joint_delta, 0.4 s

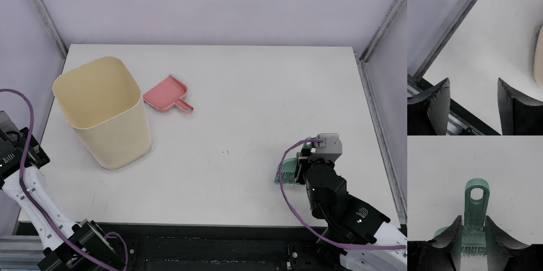R joints 48 26 23 -19 46 15, 220 -235 184, 97 -1 -26, 0 -100 2, 24. L joints 46 55 48 -40 6 5, 191 482 176, 55 42 -72, 61 -79 1, 55. Camera -173 12 956, 50 2 -87, 2 -100 -1

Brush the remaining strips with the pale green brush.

R500502508500500504476 L500500500500500500499
